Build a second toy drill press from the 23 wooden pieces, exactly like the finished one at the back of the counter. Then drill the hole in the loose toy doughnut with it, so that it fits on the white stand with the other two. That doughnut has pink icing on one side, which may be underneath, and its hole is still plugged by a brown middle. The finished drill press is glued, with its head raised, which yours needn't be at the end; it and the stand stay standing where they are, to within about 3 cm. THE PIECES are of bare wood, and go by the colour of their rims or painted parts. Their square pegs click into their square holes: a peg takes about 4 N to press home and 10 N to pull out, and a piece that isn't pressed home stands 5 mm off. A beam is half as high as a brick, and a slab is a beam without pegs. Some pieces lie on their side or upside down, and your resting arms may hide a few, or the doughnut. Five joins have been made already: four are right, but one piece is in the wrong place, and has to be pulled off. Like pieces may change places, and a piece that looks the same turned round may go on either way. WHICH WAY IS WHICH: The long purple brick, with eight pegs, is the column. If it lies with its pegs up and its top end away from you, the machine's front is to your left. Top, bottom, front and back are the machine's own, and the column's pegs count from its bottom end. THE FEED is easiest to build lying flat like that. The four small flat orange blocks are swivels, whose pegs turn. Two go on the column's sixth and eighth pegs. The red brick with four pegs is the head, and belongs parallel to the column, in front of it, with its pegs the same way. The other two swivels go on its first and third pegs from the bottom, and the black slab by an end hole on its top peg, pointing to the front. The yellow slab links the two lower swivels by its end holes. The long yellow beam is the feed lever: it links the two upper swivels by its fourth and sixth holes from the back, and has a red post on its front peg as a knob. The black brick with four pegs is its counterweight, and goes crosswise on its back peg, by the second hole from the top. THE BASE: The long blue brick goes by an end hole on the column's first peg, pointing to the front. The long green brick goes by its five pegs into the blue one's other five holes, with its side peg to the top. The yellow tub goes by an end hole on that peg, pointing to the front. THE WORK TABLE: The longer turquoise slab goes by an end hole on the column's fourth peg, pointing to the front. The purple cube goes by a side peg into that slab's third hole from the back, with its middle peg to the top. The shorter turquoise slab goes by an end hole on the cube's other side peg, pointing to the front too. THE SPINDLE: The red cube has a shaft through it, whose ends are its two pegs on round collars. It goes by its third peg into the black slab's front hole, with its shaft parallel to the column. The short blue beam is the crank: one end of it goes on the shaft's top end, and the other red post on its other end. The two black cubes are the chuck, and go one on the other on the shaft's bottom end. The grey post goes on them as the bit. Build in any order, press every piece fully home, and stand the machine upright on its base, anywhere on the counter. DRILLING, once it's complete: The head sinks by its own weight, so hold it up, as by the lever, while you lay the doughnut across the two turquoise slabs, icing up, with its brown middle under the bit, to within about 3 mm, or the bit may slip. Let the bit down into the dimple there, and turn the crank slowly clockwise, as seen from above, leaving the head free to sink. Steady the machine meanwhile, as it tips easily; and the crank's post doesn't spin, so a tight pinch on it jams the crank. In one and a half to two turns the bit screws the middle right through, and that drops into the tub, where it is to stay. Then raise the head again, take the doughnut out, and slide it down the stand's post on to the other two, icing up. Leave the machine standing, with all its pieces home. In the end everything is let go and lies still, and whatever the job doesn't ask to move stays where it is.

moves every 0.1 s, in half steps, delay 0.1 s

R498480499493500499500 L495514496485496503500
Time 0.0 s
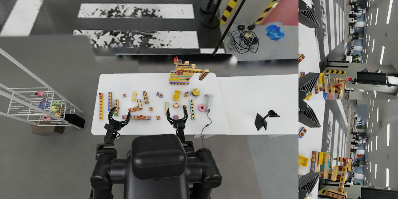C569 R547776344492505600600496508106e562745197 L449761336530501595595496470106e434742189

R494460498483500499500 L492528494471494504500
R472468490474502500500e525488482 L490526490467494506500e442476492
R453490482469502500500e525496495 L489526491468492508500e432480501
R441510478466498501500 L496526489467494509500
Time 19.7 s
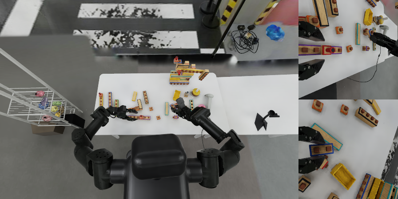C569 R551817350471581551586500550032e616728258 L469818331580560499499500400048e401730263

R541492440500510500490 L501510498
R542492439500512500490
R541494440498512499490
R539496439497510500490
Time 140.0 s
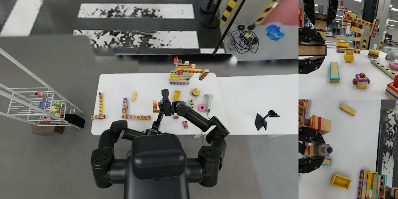C569 R523792352494586550599500512031e597731277 L524809341537523590504596474031e441738280

R502518491497500500490
R503518490 L502496501
R503518490 L500494503
R503518487494500498490 L502494504
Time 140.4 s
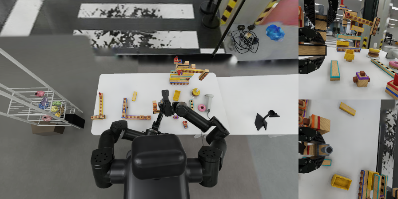C569 R523793353493586550599501512031e597732277 L523810340537524590503596473031e441738280

R504520485494498498490 L502494504
R503522484 L502492504
R504520485 L502492504
R505518484 L502492504
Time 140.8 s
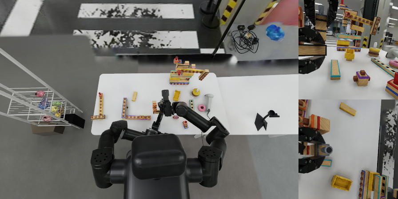C569 R523793352493586550599502512031e597732277 L523810340537525590503596472031e441738280

R505518484495500496490 L502492504
R505520484495500496490e505494504 L503492503
R503510490e505490507 L502494504
R504500495500498497490 L502494504
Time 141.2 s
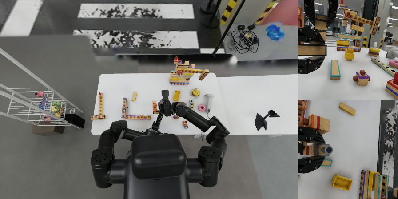C569 R523793353493586550599501511031e598731277 L523810340537525590503596472031e441738280

R503496500 L502496504
R503494500501498498490 L502498501
hold
R501504496 L500506497
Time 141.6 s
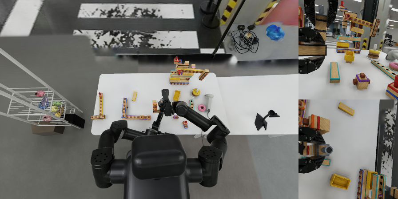C569 R523792353493586551599501512031e598730278 L524808341537523590504597474031e441738280

R501506496 L498506496
R501506496 L498506496
R501506496 L498506496
R501506496 L498504496
R501506496 L500504497
R501506496 L500504497
R501506496 L498504499
R502506494 L498504499
R498500499496502499490 L498504499
R496496505493504497490
R497488503
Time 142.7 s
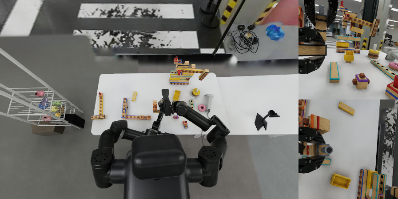C569 R523792353495587549599500511031e598730279 L524808341537523590504596474031e441738280

R501480498
R501488498 L498504499
R502496501 L500504497
Re507492503 L500506497
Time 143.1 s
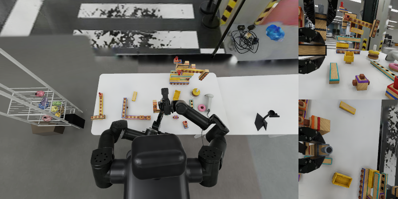C569 R523790353496588548599499510031e597729280 L524808341537522590504597475031e441738280

Re506490505 L500504497
R497494503 L500504497
R496494502
R496496502
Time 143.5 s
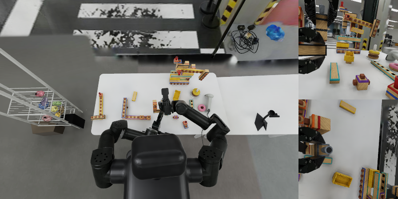C569 R524791353496588548599499510031e598729280 L524808341537522590504597474031e441738280

R497496503
R499496502
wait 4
R500502500502498501490
R498502499503498503490
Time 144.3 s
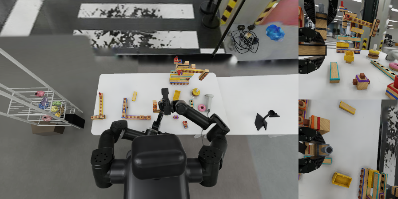C569 R523790353495587548599500511031e598729280 L524808341537523590504597474031e441738280

hold
hold
hold
R500504500
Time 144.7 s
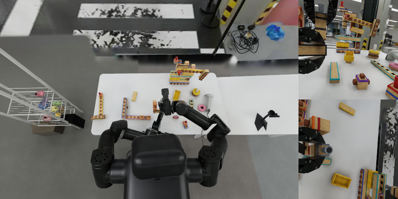C569 R523790353494587549599500511031e598729280 L524808341537523590504597474031e441738280

R501504498
R501504498e506490505
R500504500e505490507
hold
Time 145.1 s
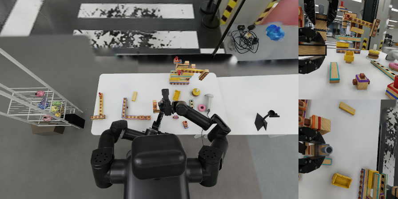C569 R523791353494587549599500511031e599728280 L524808341537523590504597474031e441738280

R498504499
R500504500
hold
hold
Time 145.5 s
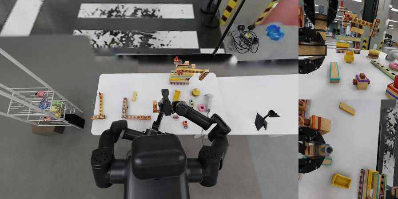C569 R523791353494587549599500511031e599728280 L524808341537523590504597474031e441738280

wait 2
R500508497
R501514496
R502518491
R503518490497500497490
R502518488 L500494503
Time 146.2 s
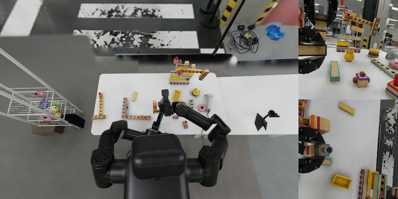C569 R523793353494586550599500511031e599728280 L524809340537524590503596473031e441738280

R502518488 L502492504
R503518487496498499490 L501492506
R503520484494498501490 L501492506
R505520484 L501492506
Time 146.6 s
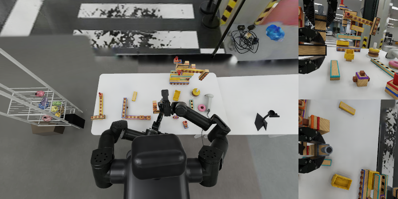C569 R523793353494586550599501511031e599728280 L524810340537524590503596473031e441738280

R505520484494498498490 L502492504
R505518484495500496490 L502494504
R503518484 L501494506
R503510490e505490507 L499494504
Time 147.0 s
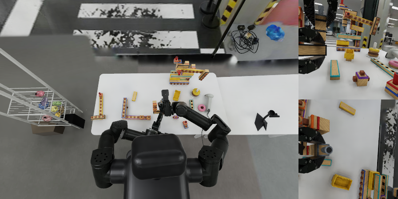C569 R523793353494586550599501511031e599728280 L524810340537525590503596472031e441738280

R503500497498498499490e506488508 L500494503
R503496500 L500496503
R502494501501498498490
hold
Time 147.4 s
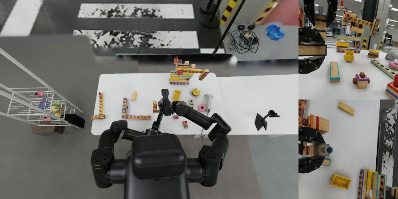C569 R523792354494586550599500511031e599727281 L524808341537523590504596474031e441738280

R501502496 L500504497
R502504494 L498506496
R502506494 L500506497
R501506496 L500506497
R502506494 L498506496
R501506496 L500506497
R501504496 L500504497
R503504497 L500502497
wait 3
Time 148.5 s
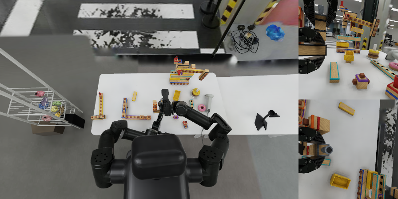C569 R523792353494586550599500512031e600726281 L524808341537523590504596474031e441738280

R499498502496502499490
R498494506494506498490
R497492510496490502490
R494492511498474509490
R501490511500470510490
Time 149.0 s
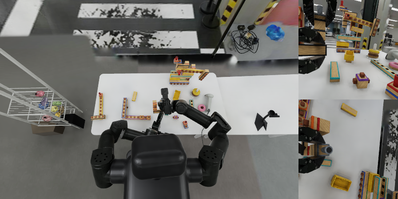C569 R522792353491588546599501517031e599725283 L524809340537523590504596474031e441738280

R501490511502468510490
R500490513502468510490
R500490513501470508490
R500492516502484504490
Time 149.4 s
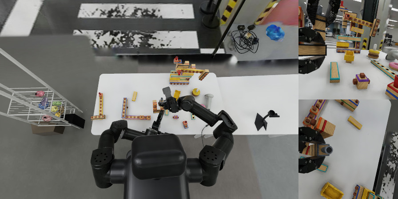C569 R521792354473587541591509540031e604720283 L524808341537523590504596474031e441738280

R501494521
R495494516 L500504497
R495494509 L500504497
R495494506
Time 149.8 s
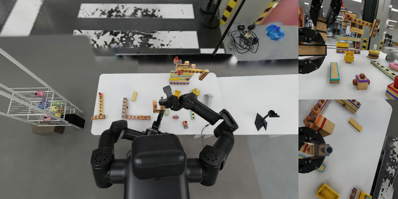C569 R522792355471587540589510544031e605718284 L524808341537523590504597474031e441738280

R495492506
R495492506
R495492506
R498494506
R499494504
R497496503
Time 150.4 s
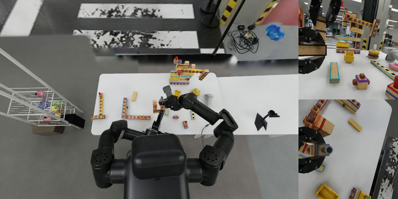C569 R521792356471587541589510544031e605717285 L524808341537523590504597474031e441738280

R500498503
R499498502
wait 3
R498498499499486504490
R497498497498472509490
R507500501499470507490
R506500499499470507490
R503500497499468507490
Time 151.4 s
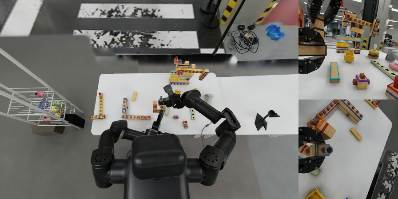C569 R520790356457584533578516560031e606714285 L524808341537523590504597474031e441738280

R504500498499468507490
R505502497498470506490
R504502498498470506490
R503502500499484504490
